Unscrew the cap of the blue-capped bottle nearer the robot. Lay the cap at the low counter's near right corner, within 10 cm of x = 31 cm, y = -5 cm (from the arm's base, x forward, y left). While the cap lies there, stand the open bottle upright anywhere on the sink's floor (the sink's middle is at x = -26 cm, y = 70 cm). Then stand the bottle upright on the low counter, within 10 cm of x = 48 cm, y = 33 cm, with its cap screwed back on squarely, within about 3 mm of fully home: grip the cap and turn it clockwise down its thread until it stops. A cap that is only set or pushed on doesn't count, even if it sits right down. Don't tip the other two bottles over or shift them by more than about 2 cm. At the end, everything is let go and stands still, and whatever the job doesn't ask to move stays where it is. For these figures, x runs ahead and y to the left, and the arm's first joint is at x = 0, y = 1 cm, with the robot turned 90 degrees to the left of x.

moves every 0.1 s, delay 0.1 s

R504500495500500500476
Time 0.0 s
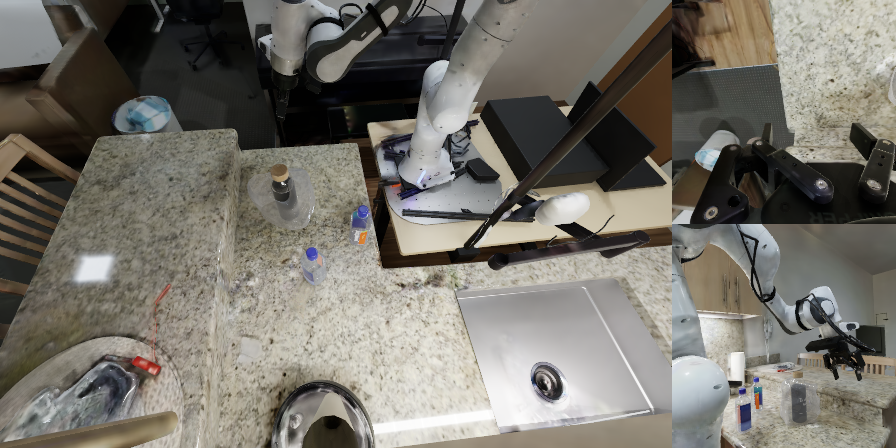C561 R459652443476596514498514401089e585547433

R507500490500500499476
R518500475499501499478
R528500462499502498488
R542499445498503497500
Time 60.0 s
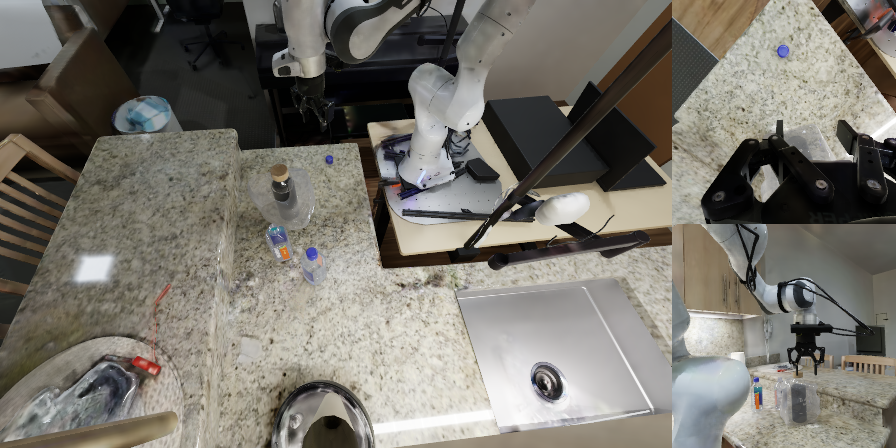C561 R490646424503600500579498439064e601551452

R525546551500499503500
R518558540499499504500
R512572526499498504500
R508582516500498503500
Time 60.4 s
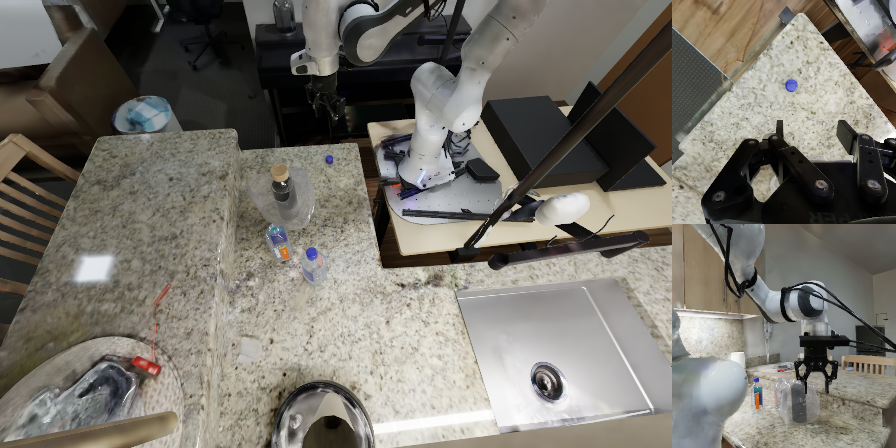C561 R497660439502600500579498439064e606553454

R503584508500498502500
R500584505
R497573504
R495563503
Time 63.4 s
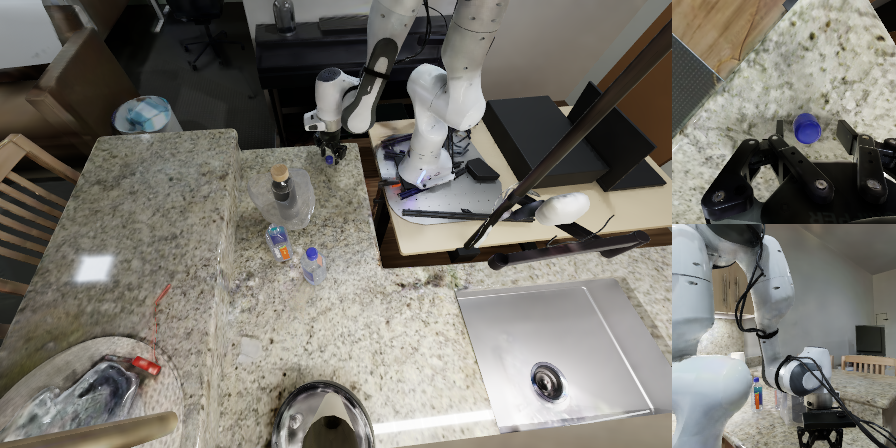C561 R499706441500600500580500440064e567549438

R495499502
R496499501
R497500501
hold
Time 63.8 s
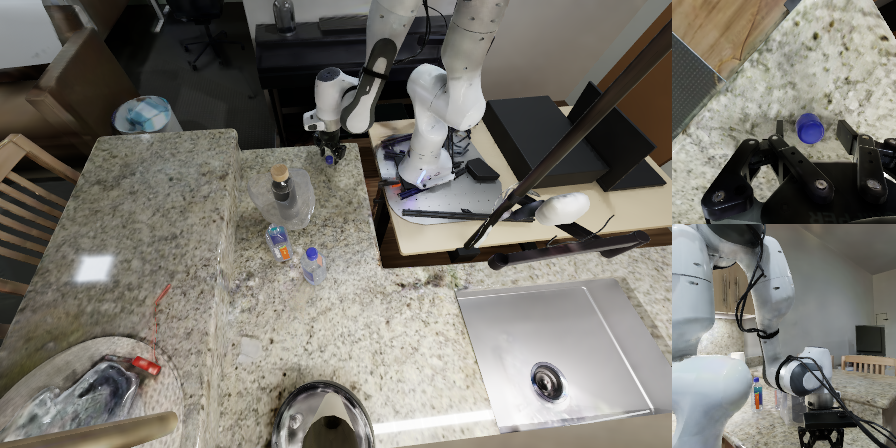C561 R498706441500600500580500440064e566549437

hold
hold
hold
hold
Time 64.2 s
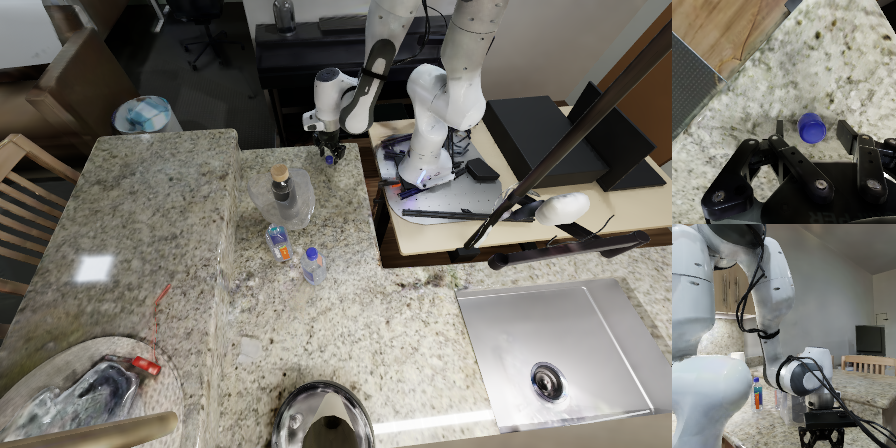C561 R498706441500600500580500440064e566549437

hold
hold
R500499500500500500460
R500499500500500500460
R500499500500500500460
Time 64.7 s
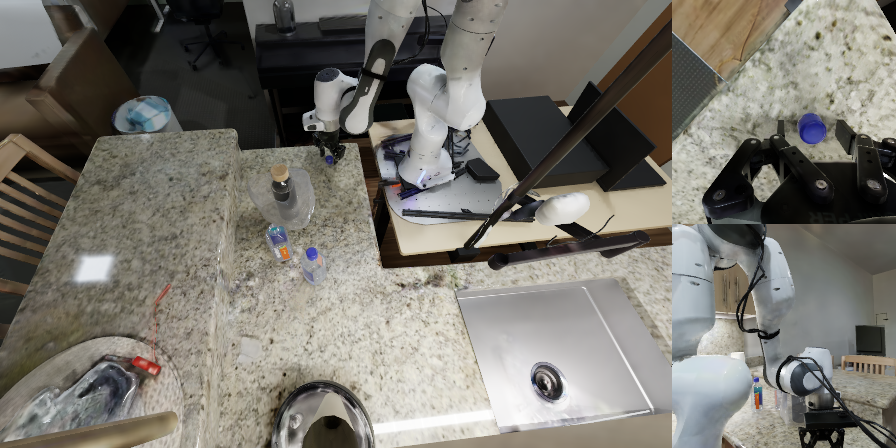C561 R498706441500600500580500440052e566549437

R500499500500500500460
R501499500500500500460
R501499500500500500468
R501499500500500500470
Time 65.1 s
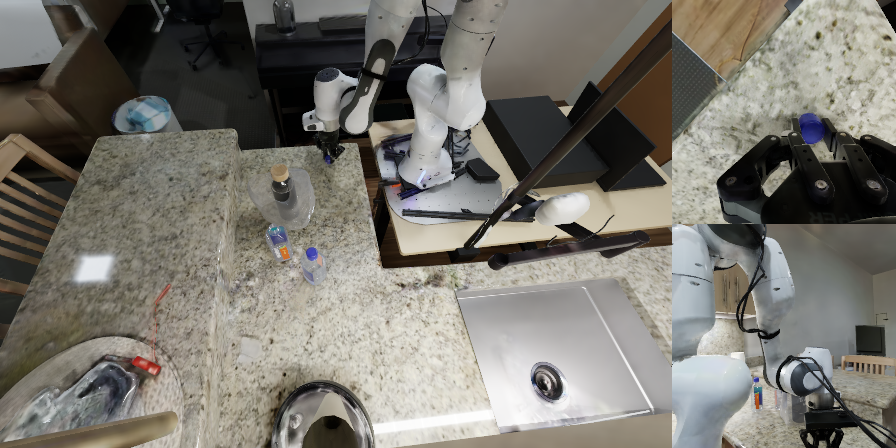C561 R498706441500600500580500440031e566549437

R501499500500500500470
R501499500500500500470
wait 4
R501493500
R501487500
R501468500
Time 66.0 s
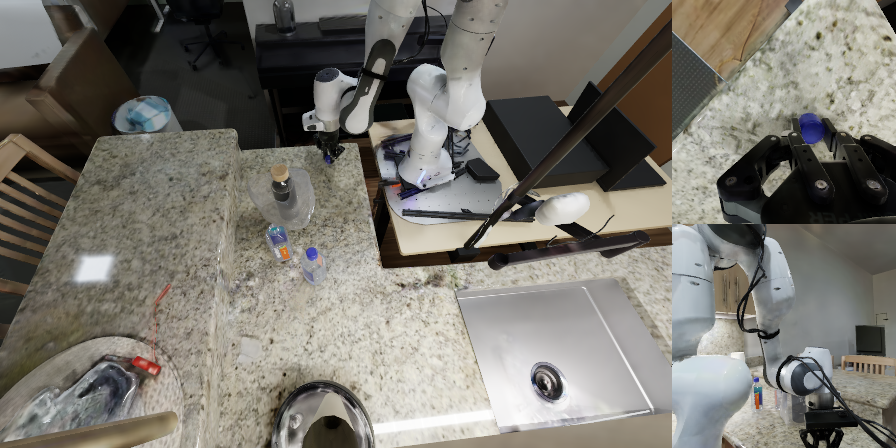C561 R498706441501600502581500441031e568549438

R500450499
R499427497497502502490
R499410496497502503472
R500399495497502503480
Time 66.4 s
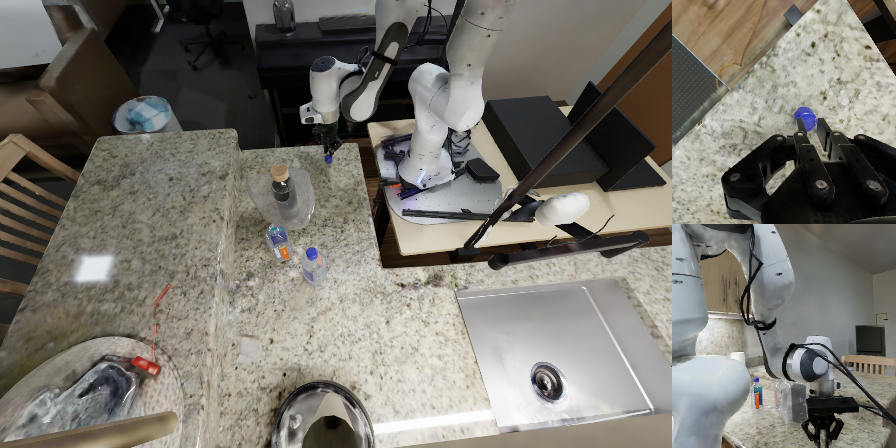C561 R497692442504600502581498441012e582549447

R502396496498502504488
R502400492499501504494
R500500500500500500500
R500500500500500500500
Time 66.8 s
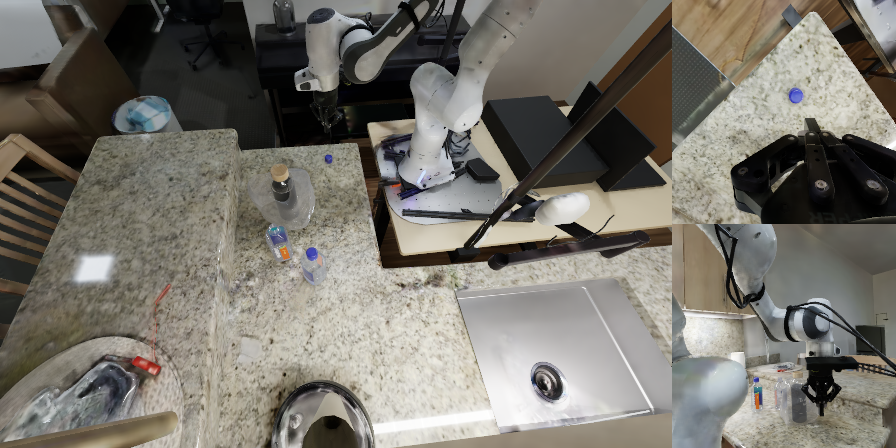C561 R496665440501600499581499441000e602552455

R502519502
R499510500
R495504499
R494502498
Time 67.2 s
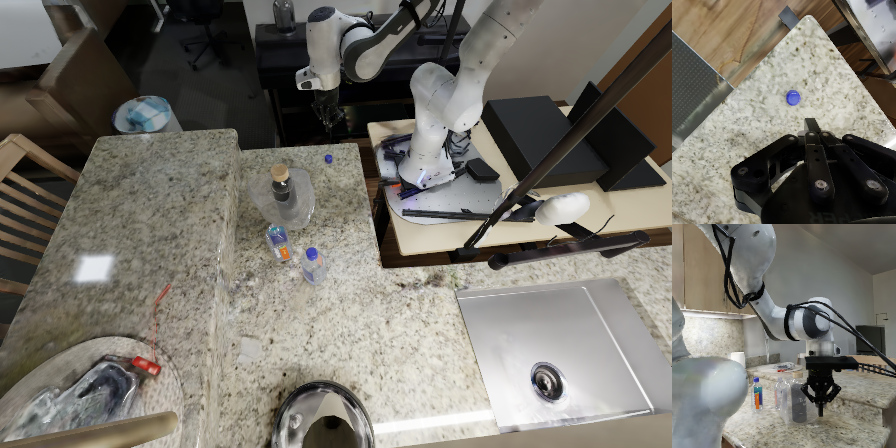C561 R498669441504600499580496440000e603552456

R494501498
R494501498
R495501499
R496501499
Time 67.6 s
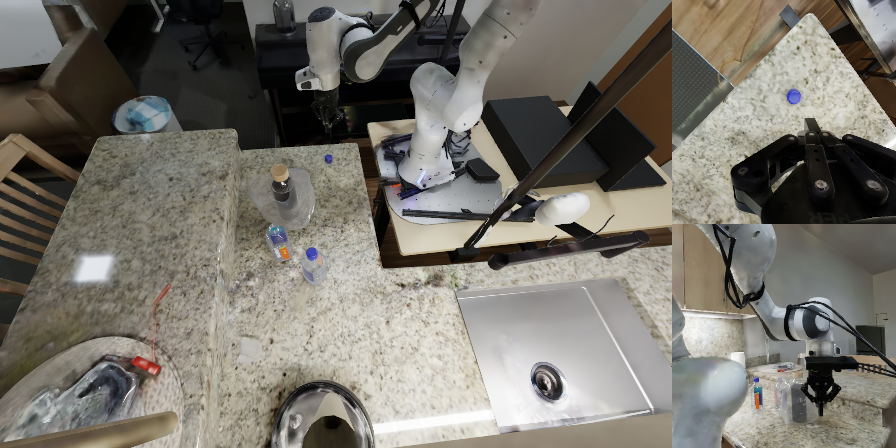C561 R497669441503600499580497441000e602552456

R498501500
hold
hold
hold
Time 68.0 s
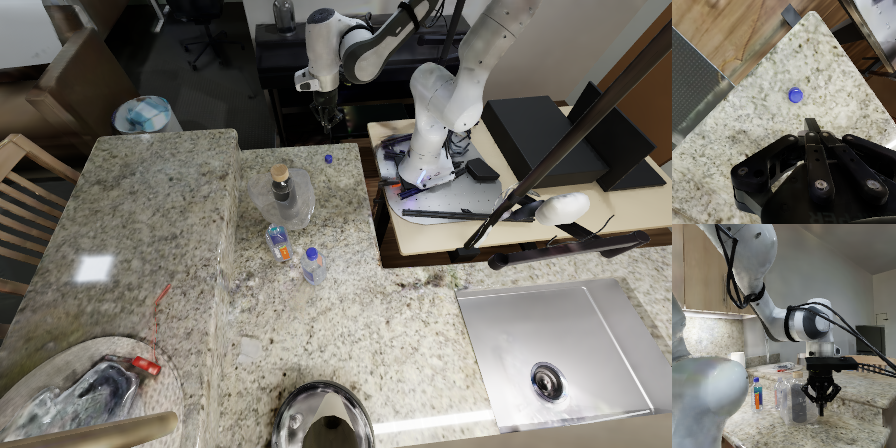C561 R497670441503600499581497441000e602552455

hold
hold
R500505501501500502540
R500511501501500503540
R502527502501500503540
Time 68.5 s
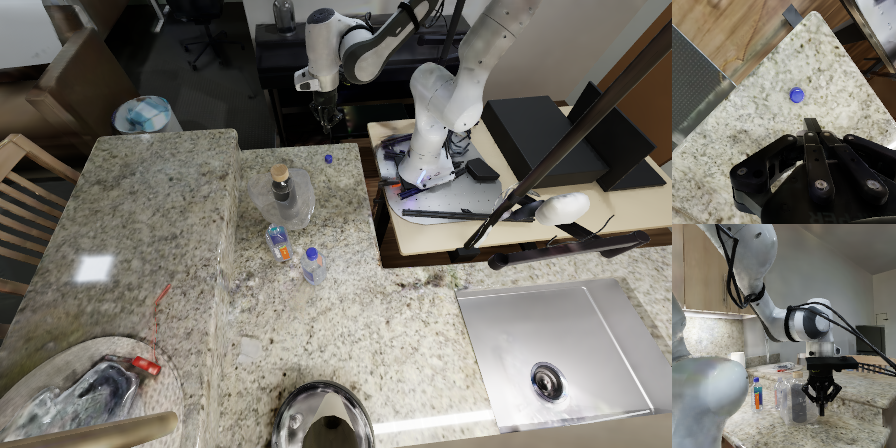C561 R496670441501600500581499442012e600552455

R505542502500501501540
R506553505500502500540
R506559506500502499534
R505559506500501499524
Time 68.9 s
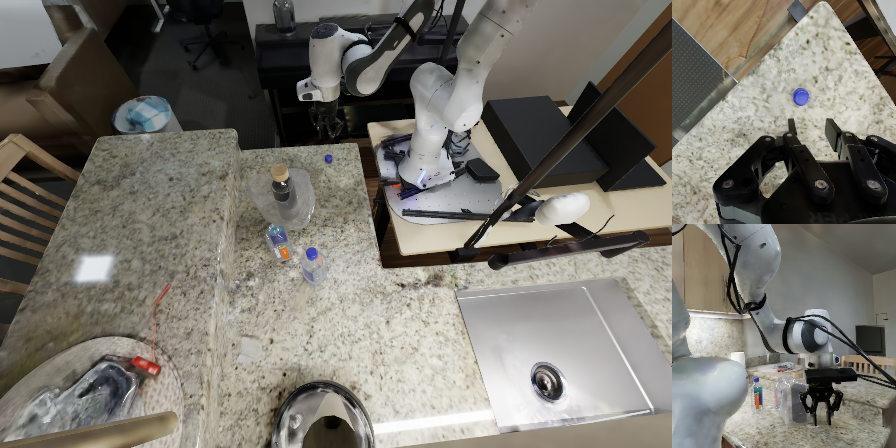C561 R496681441499600500581501442049e593550452

R504558505500501499515
R503550504500501499506
R503543503
R502536502
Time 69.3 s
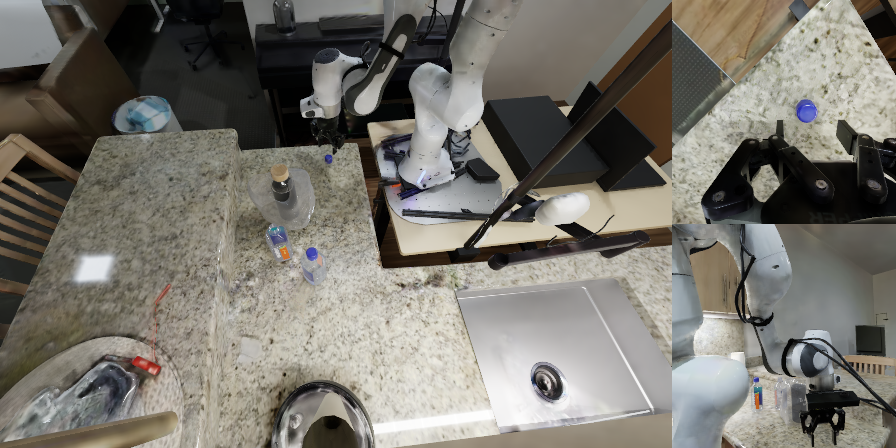C561 R496696442499600501582501442064e579549446

R502532502
R503526502
R503522503
R503514503
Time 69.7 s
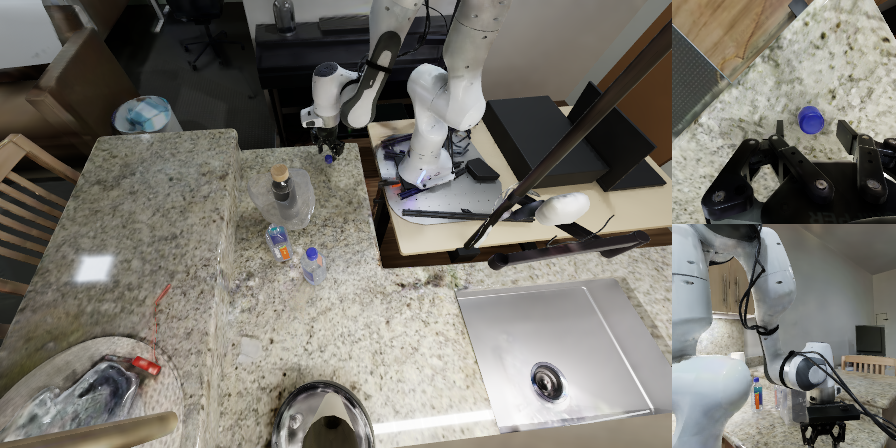C561 R496704442500600501582501443064e569549439

R503508503
R502504503
R501501503
R501500502498502500500
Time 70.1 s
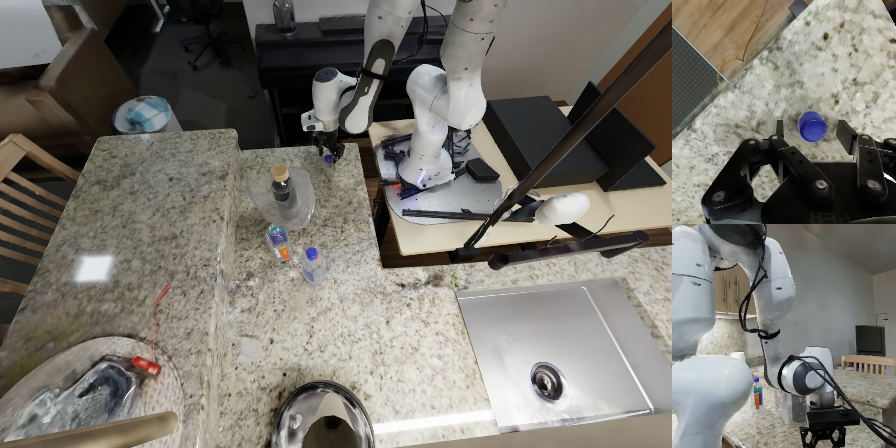C561 R497706442500600502582501443064e565550436

R501500502498502500500
hold
hold
hold
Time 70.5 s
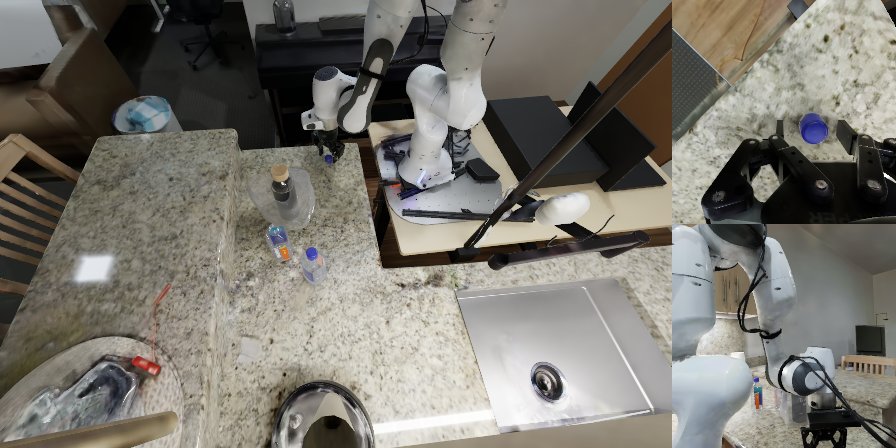C561 R497706443500600500581500442064e565550437

hold
hold
R501500499500500500460
R501500499500500500460
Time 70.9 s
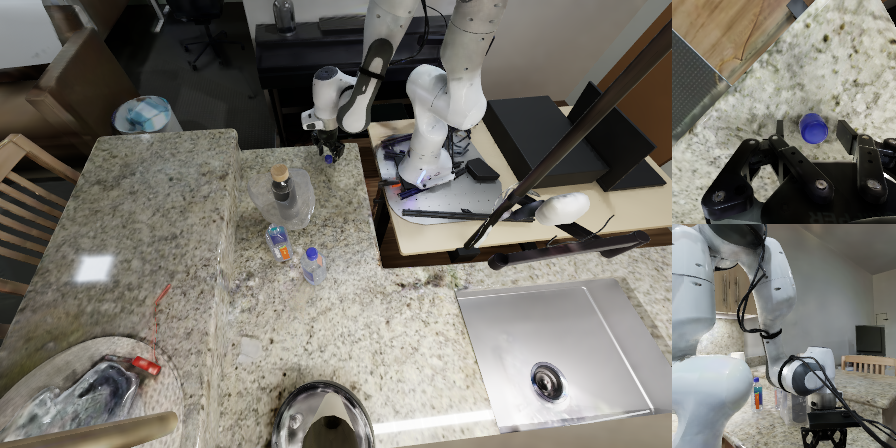C561 R497706443500600500581500441062e565550437

R501500499500500500460
R501500499500500500460
R501500499500500500460
R501500499500500500468
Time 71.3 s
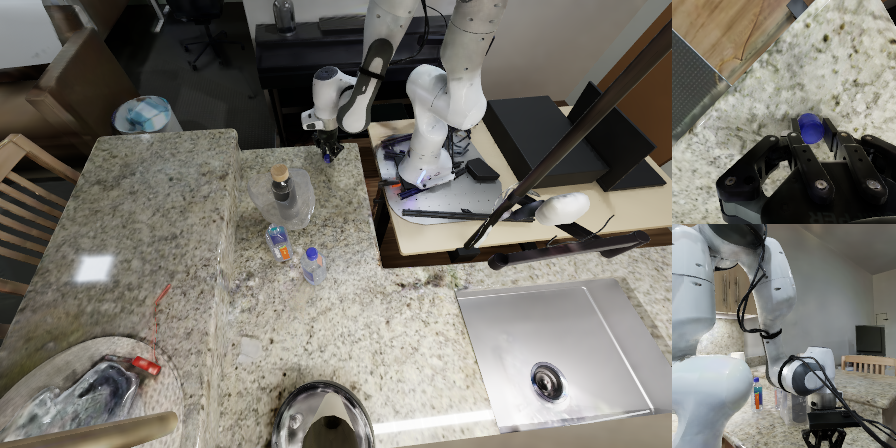C561 R497706443500600500581500441031e565550437

R501500499500500500470
R501500499500500500470
R501500499500500500470
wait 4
R500493500
R500486500
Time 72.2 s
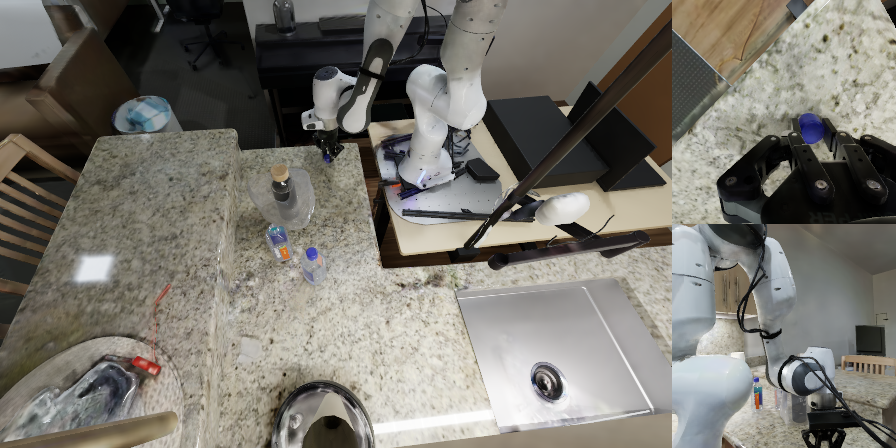C561 R497706442500600501581500442031e566549438

R501467500
R501448501
R500424501497502500490
R498406501497503501490
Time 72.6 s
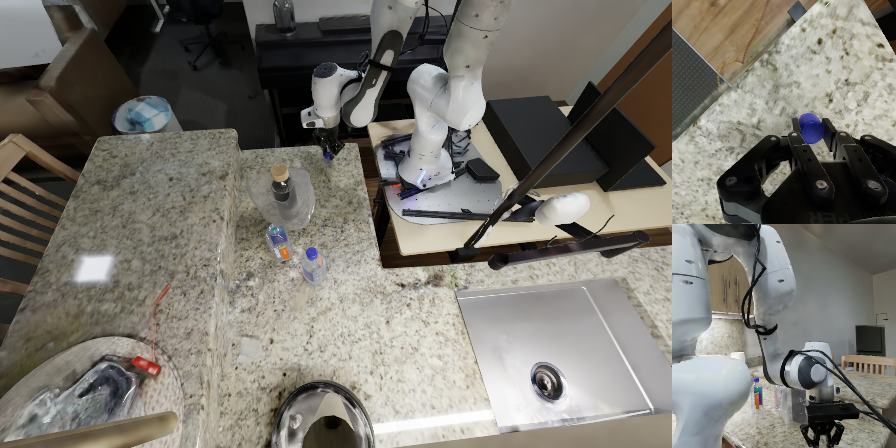C561 R497698442502600502582500443031e577549445

R499395502497502502490
R501392502498502502490
R502398497499500502490
R501406492500498501490
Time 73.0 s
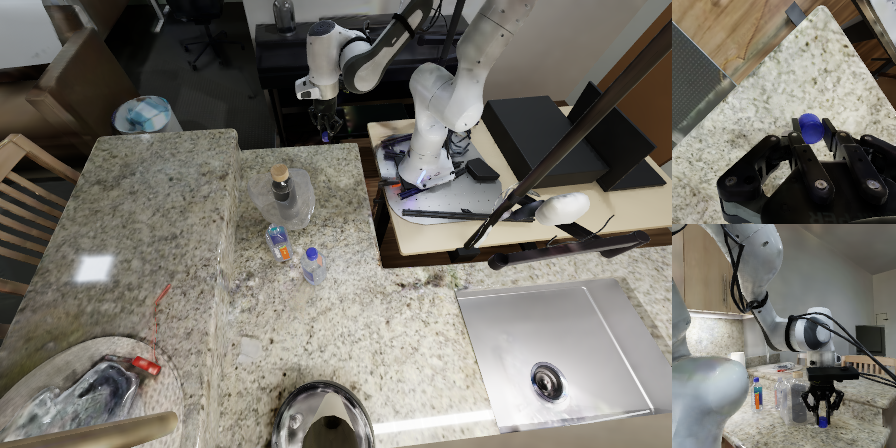C561 R495669441500600500582500442031e600552456

R498420479500495500490
R495432468500493499490
R489447451500489498490
R485457440500485497490
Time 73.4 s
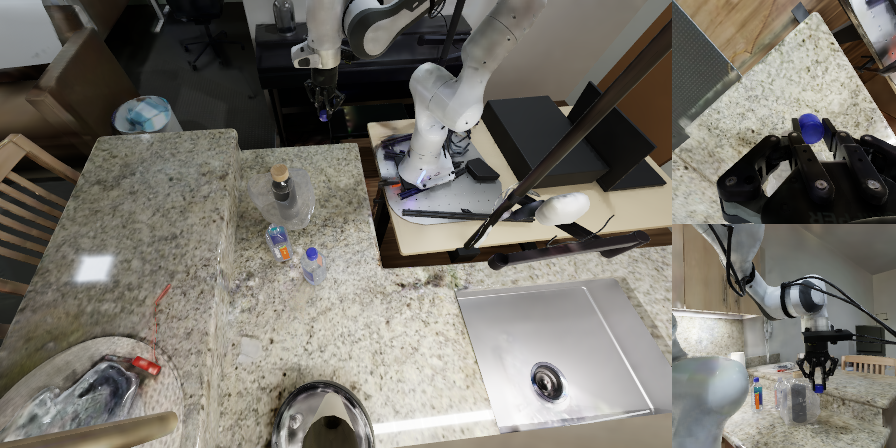C561 R494647435497600500585503448031e609556460

R480471428500481496490
R476482421500479496490
R473492417501477495490
R470498415502476495490
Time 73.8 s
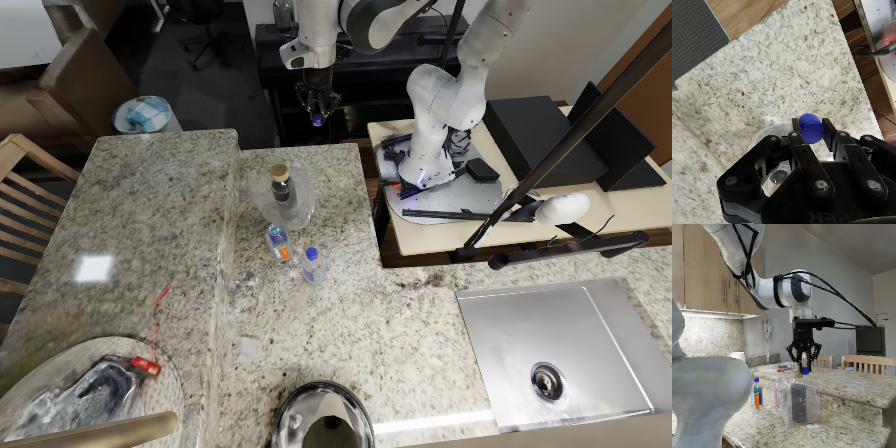C561 R489639413496600499594503465031e601553458

R467501413502476496490
R464502412502476497490
R463502411501476497490
R463502411501475497490
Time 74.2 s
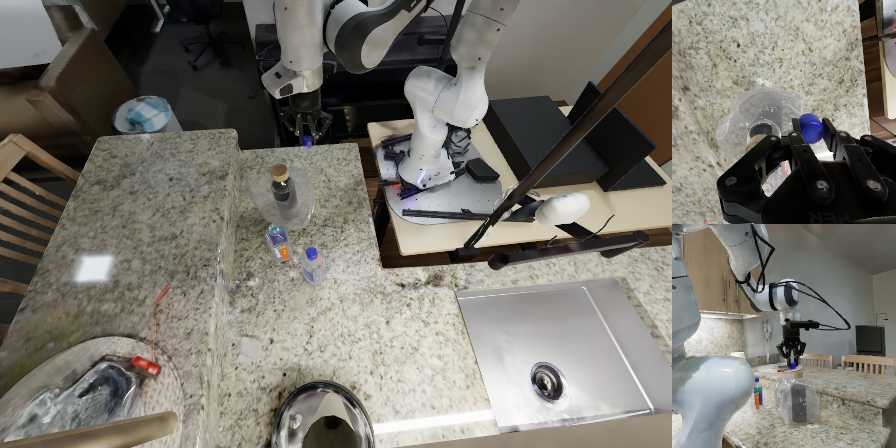C561 R482639388498600499599502488031e586549448

R463503410501475497490
R463504409501475498490
R463508408502475498490
R464511407502475498490
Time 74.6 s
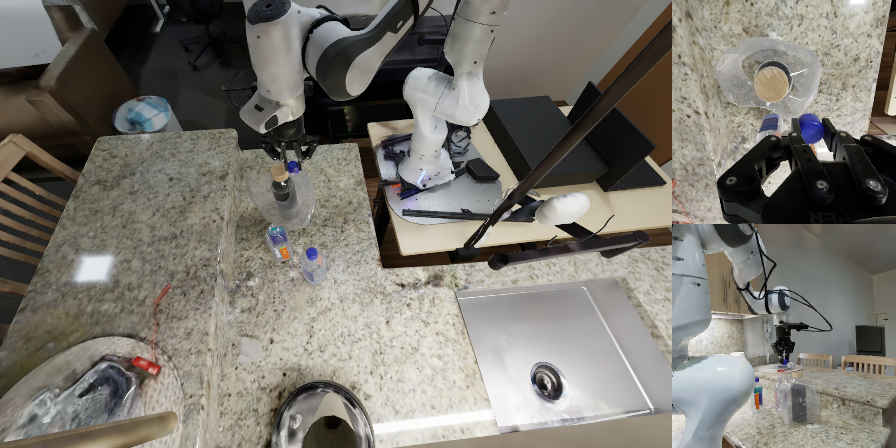C561 R474638364498600499599502513031e573549431

R467520414502477497490
R471528422502479497490
R477535440502484496490
R483539455501488497490
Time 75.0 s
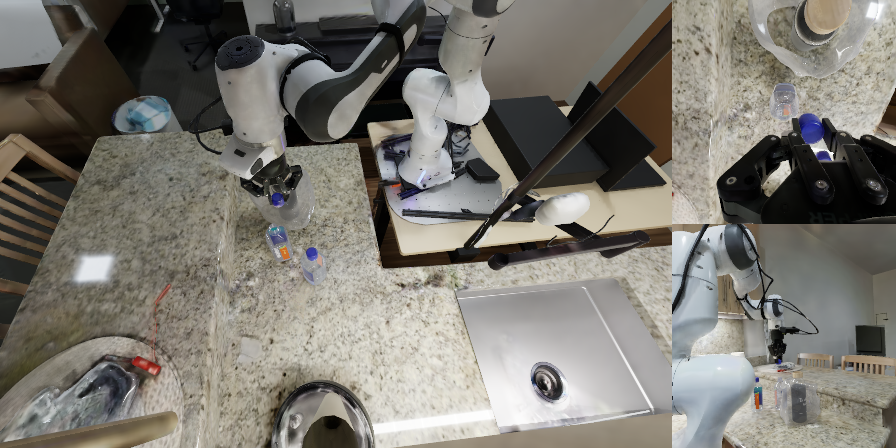C561 R467643342497600500595502532031e564552414

R489534470500492497490
R493528480499495497490
R496517486499497497490
R498510488498498498490
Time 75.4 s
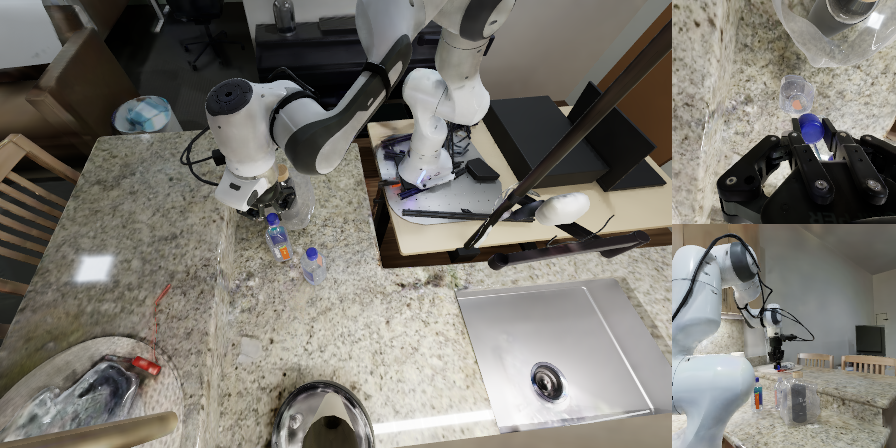C561 R464652337498600502593501537031e559556407

R499506490498498498490
R499506490498498498490
R500506491498498498490
R500507491498498498490
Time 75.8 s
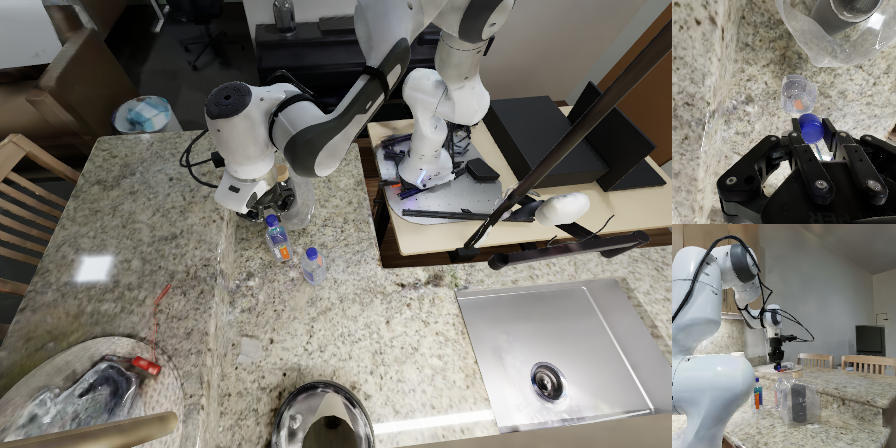C561 R464651337498600501593501537031e558557406

R500506492499498498490
R499505494
R499504496
R499501499
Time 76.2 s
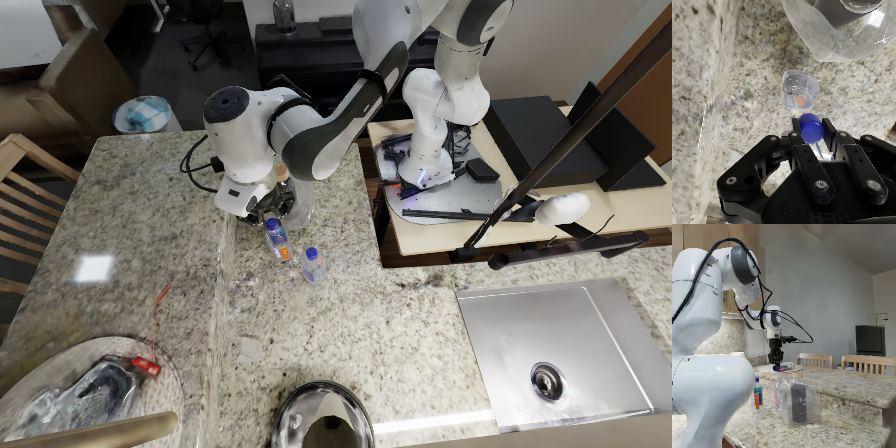C561 R464653335500600500592500539031e558557405

hold
R501498501
R502498501
R503499501
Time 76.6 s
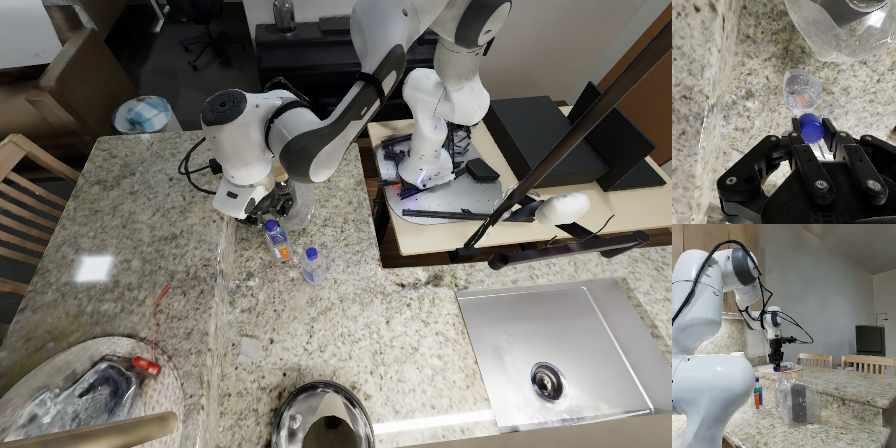C561 R463653334500600500592500539031e557558404

R503499502
R503499502
R502499502
R502499502
R502499502
R501499501
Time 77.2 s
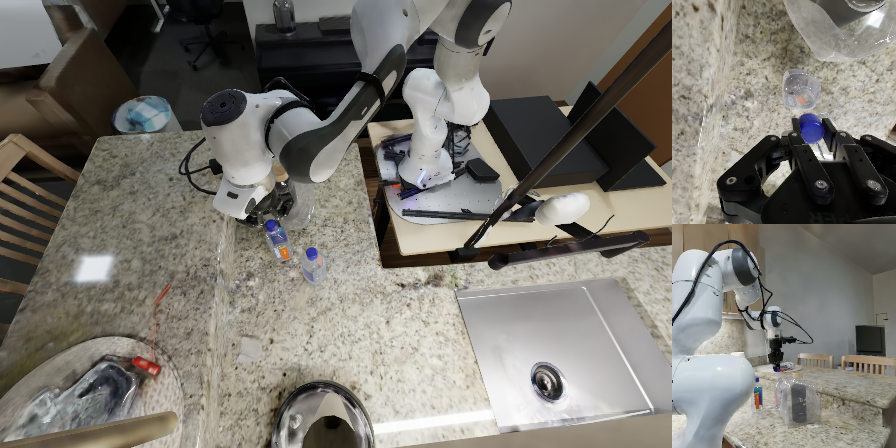C561 R464653335500600501592500539031e557558404

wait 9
R499504504
R498508508
R496517513
R494525516
R494527512
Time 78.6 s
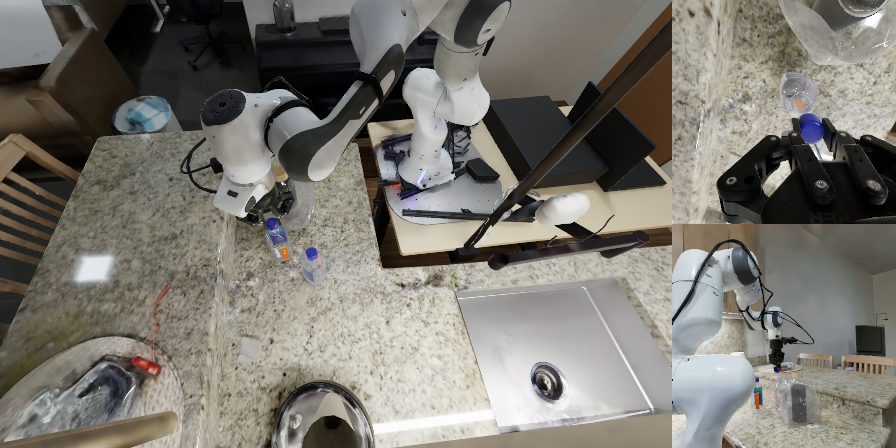C561 R463656338501600502592498538031e557558405

R495527506
R496525500
R496524497
R496523496
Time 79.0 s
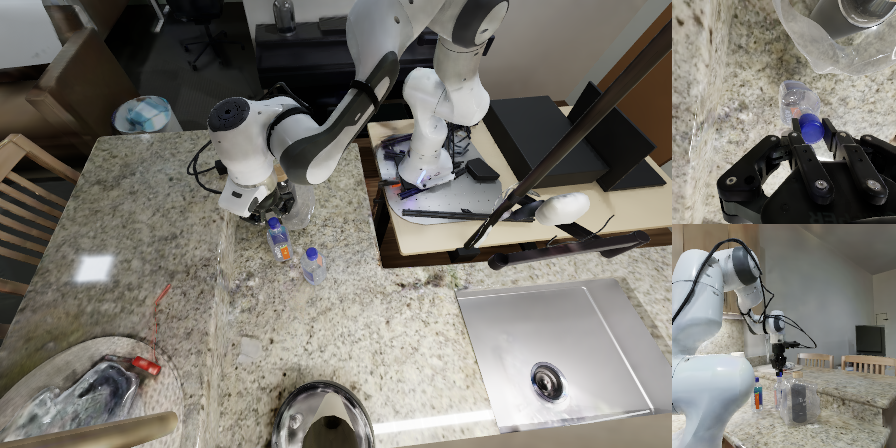C561 R463661340501600501592498538031e556558405

R496522496
R496519496499521501490
R498516497499543501490
R499516498500561501490
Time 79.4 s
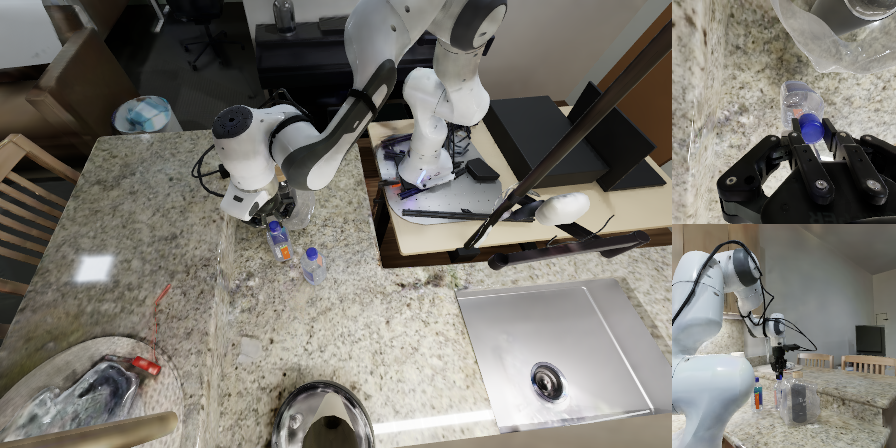C561 R463664340501600500597499524031e556558404

R500517498500570501490
R500518498501573501490
R501519498501574500490
R501520498501575500490
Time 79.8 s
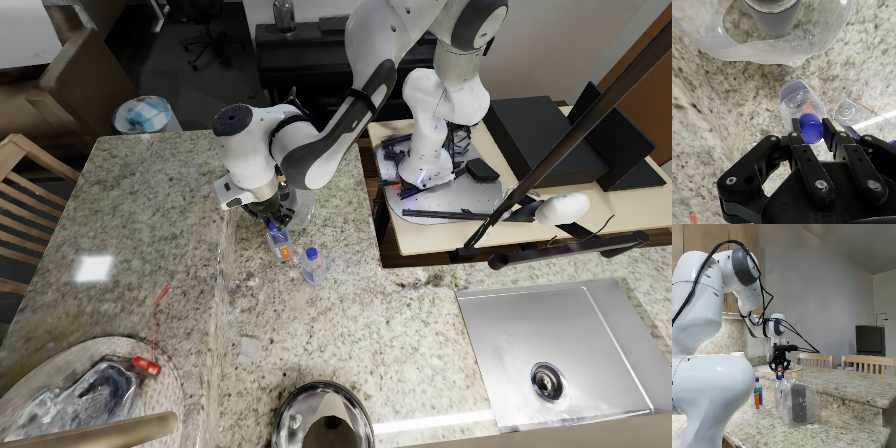C561 R463664340501600499589499454031e556558403

R500521499502576500490
R499519498502576500490
R497516498502575501490
R497515499502575501490
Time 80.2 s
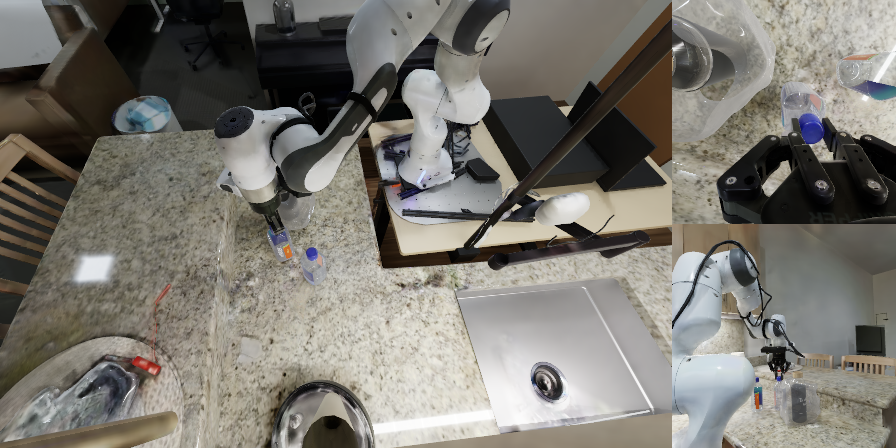C561 R464666340502600498532498405031e557559402

R496515499502575501490
R496515499502576501490e499505490
R496515500502576501490e499505490
R496515500502576501490
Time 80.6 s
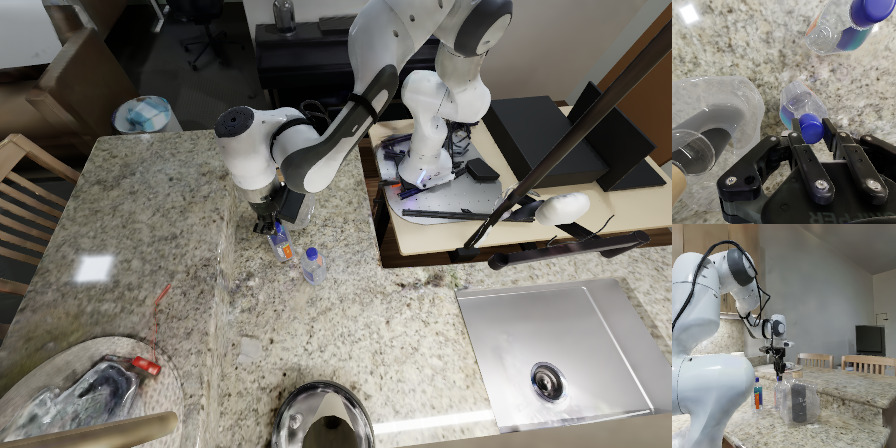C561 R464666340501600498458499409031e558559401

R497515501502576500490
R497515500502576500490
R498515500503576500490
R499515500503576500490
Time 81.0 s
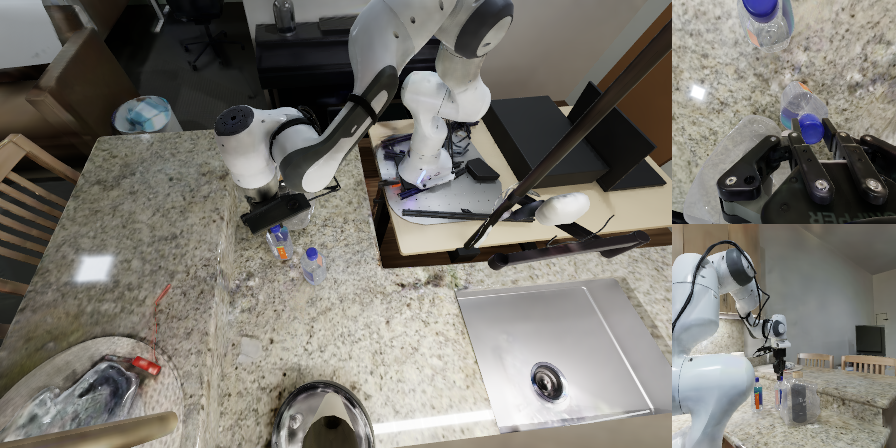C561 R463666340501600498406500465031e559559400

R500515500503576500490
R500515501503554500490
R500515501503532500490e499505490
R500500500500500500490
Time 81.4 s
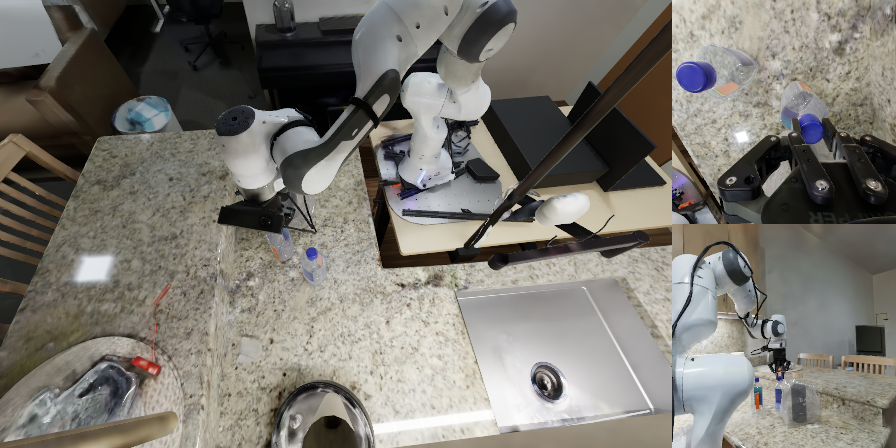C561 R463666339500600498403501523031e560559398

R500500500500500500490
hold
hold
hold
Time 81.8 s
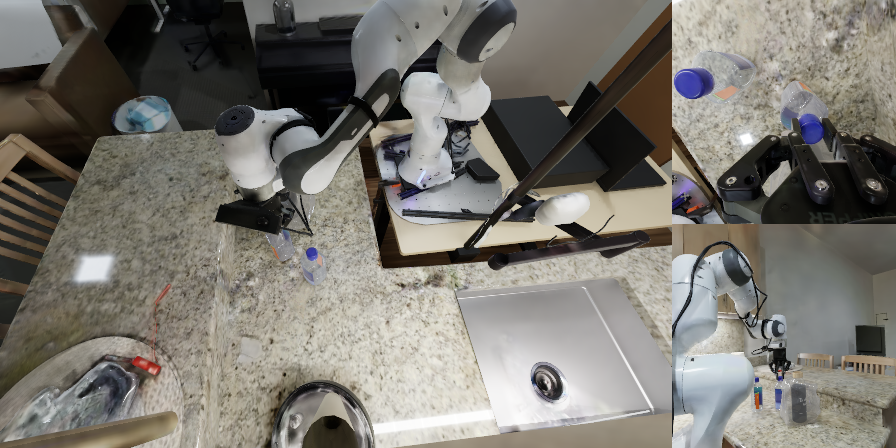C561 R463666340501600497403501523031e560559399

hold
R501500500500501500534
R500500500500501500534
R500500500501500500534
R500500500501500500525
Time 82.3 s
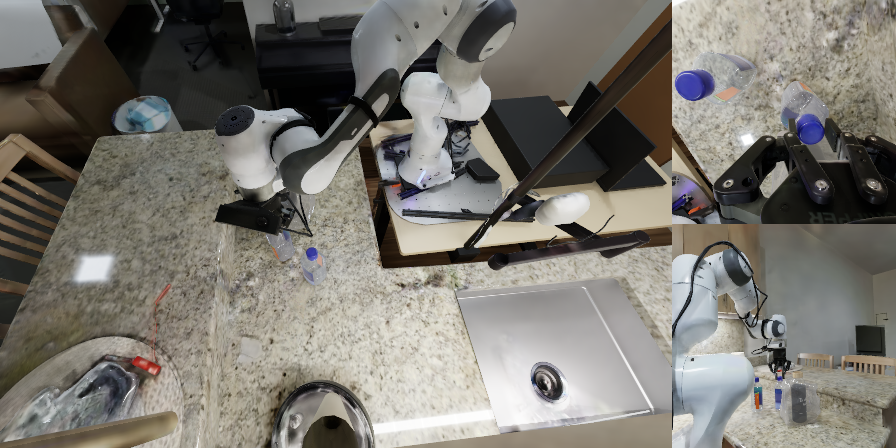C561 R463666339501600497403501524048e560559399

R500499501501500501516
R499499501501500501507
hold
hold
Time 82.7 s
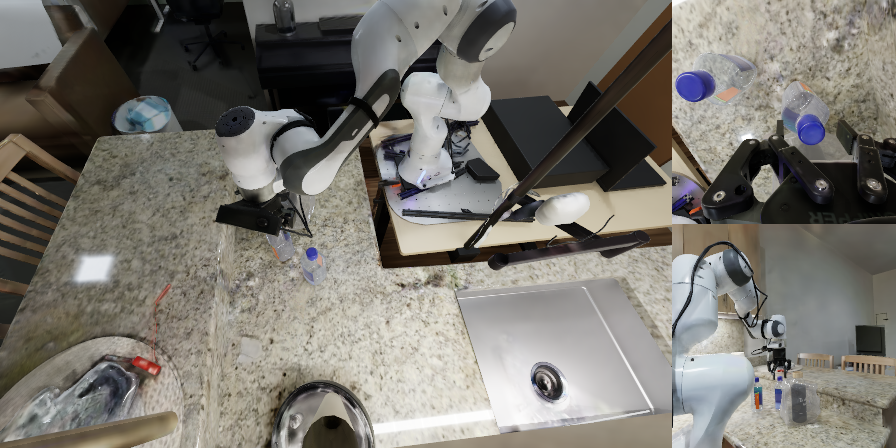C561 R463666339501600498403501524064e560559399

hold
hold
hold
hold
